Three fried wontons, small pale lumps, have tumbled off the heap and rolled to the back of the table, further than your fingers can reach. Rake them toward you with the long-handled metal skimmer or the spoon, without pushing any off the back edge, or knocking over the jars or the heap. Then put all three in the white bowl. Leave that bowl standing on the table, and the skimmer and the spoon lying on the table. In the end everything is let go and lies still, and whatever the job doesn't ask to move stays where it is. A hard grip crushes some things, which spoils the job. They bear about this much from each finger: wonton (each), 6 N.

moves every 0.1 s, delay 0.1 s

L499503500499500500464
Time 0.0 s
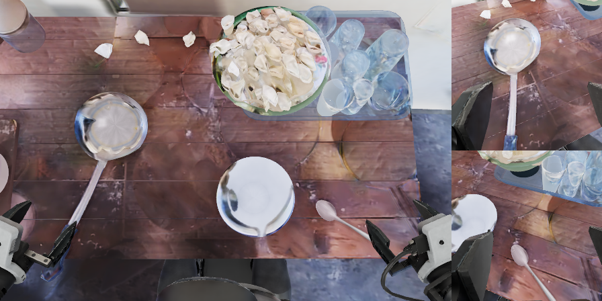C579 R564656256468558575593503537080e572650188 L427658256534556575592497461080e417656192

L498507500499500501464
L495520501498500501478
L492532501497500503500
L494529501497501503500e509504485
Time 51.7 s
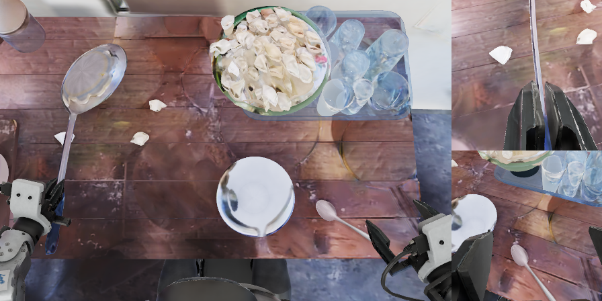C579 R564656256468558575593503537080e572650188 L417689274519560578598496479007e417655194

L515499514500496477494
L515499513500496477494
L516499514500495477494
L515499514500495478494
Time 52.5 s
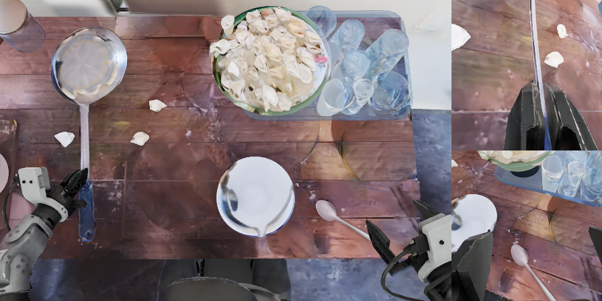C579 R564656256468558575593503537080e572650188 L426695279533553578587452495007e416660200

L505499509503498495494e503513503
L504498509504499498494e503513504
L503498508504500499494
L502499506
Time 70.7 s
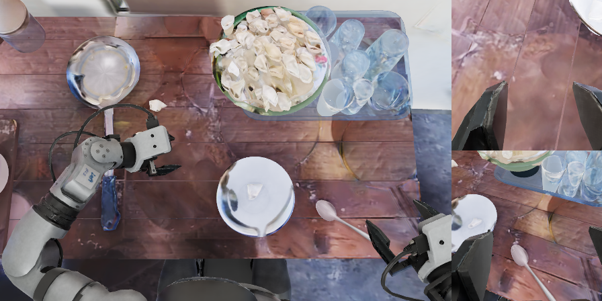C579 R564656256468558575593503537080e572650188 L469696289569570518528498404054e420656238

L475506513502495499500
L475507513502495499500
L473509513501494499500
L470511514501493499500
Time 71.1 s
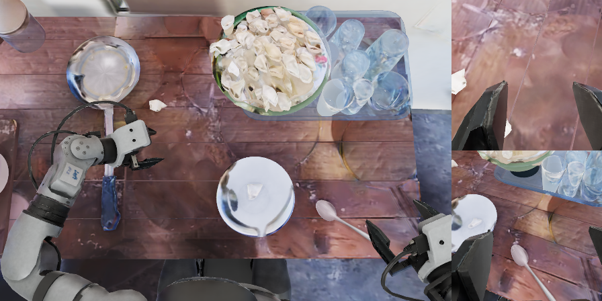C579 R564656256468558575593503537080e572650188 L461699292568569523533499405054e419657237

L475509512501494499500e503512500
L485505508501496499500e502510500
L487504507502496499500
L487504507502496499500
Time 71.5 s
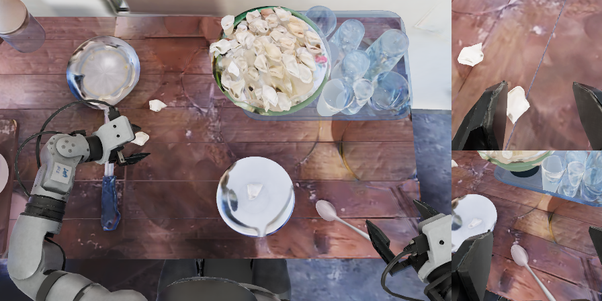C579 R564656256468558575593503537080e572650188 L453702296567569527538499408054e420660237

L488506506501496499500
L490506505500496499500
L491505504500496499500
L492505503500497499500
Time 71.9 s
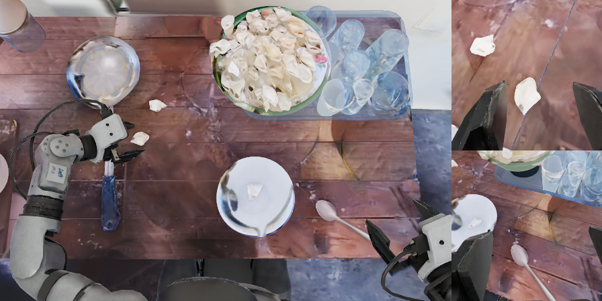C579 R564656256468558575593503537080e572650188 L450704297567568530541500409054e420661237

L493504503500497499500
L493504503
L493505503500497500500
L495504502
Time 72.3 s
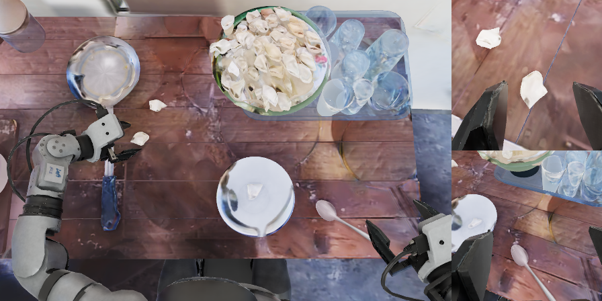C579 R564656256468558575593503537080e572650188 L448705298566568532544500410054e421662237

L498502501
L499501500
L499501500
hold
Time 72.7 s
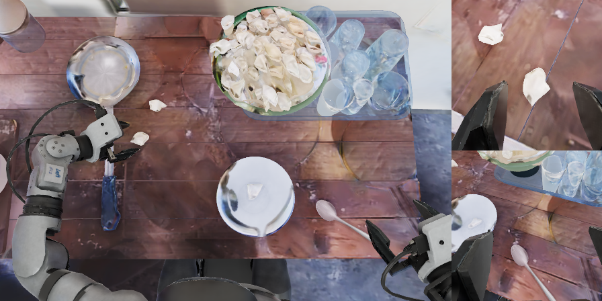C579 R564656256468558575593503537080e572650188 L448706298565568532544500410054e421662237

L498501501
hold
hold
hold
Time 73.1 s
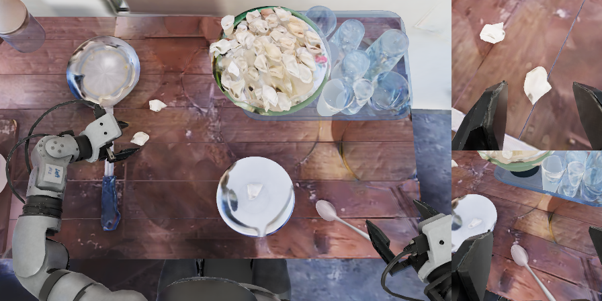C579 R564656256468558575593503537080e572650188 L447706298565568533545500411054e421663237

hold
L502509501500499500500
L504517502500497500500
L505523503500496500500
L505524504500496501500
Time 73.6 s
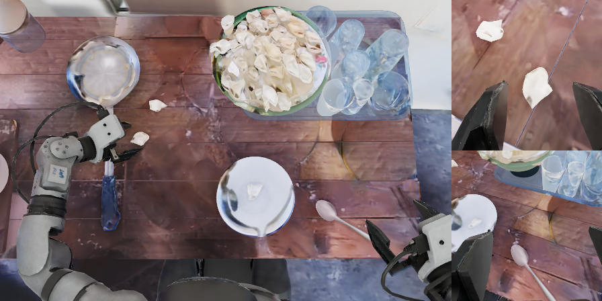C579 R564656256468558575593503537080e572650188 L448709299565568534547500412054e422664238

L503519502
L500514500
L498508499
L499506499
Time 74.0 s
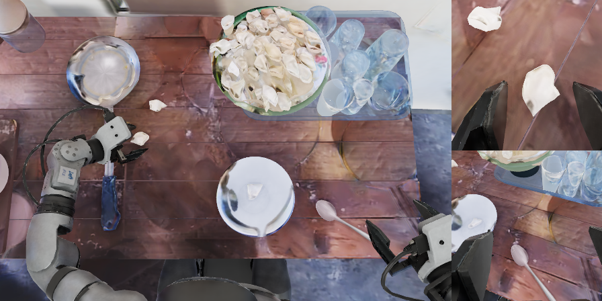C579 R564656256468558575593503537080e572650188 L449715300564568537550500413054e424668238

L500504499
L501504499
L501504498499500501472
L501504498499500501472
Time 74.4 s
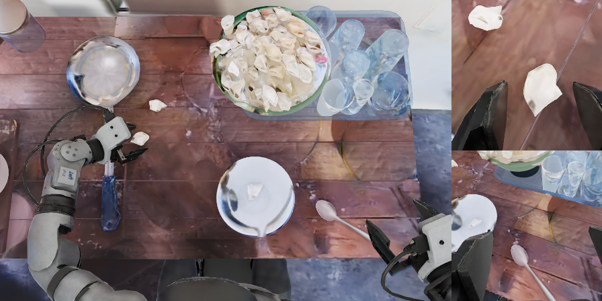C579 R564656256468558575593503537080e572650188 L449715300564567537550501413043e424668238

L500503498498500501484
L499504498
L499504498
L499503498
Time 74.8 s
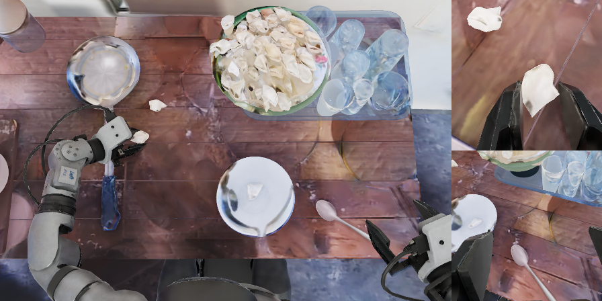C579 R564656256468558575593503537080e572650188 L450715300564567537549500413030e424668238

L499496498
L499489498
L500474499
L503459501
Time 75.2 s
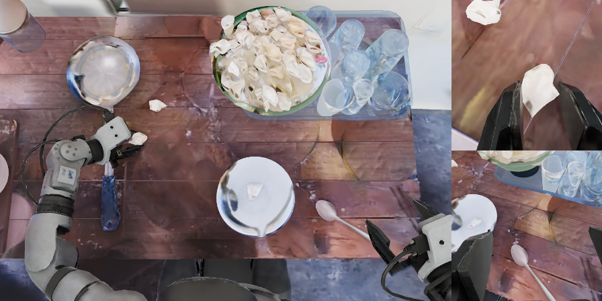C579 R564656256468558575593503537080e572650188 L448715299562570535550499413029e423666238

L506465503503501497500
L508478504503501497500
L506489504503501497500
L503490505503501498500
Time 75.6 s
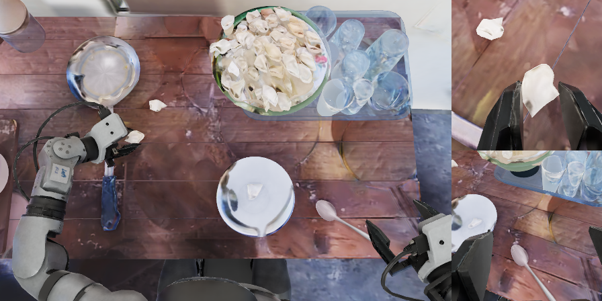C579 R564656256468558575593503537080e572650188 L449708298562571534550498413029e421662237

L503490505503501498500
L502490505503500498500
L502492504503500498500
L502494503
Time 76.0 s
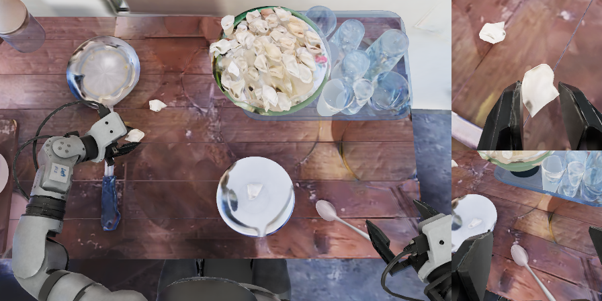C579 R564656256468558575593503537080e572650188 L449706299563570535550499413029e421662237

L501497501
hold
hold
hold
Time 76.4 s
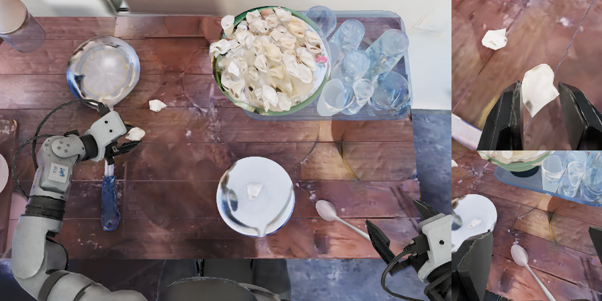C579 R564656256468558575593503537080e572650188 L449705299563568536550500413029e421662237

hold
L503497499500502500500
L507493497500504500500
L519487493501507501500
L529483489501509502500
